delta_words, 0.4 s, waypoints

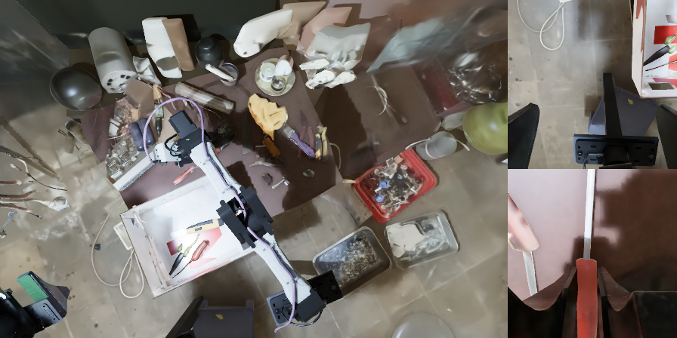R -203 972 216, -41 91 -2, -25 -9 96, 14. L -410 585 -155, -20 87 44, 92 2 39, 87. Camera 990, 0 99 17, 100 0 0

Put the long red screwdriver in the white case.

R right 14 up 143 near 39 tipaway 2 ccw 1 tipleft 1 close 14 L right 0
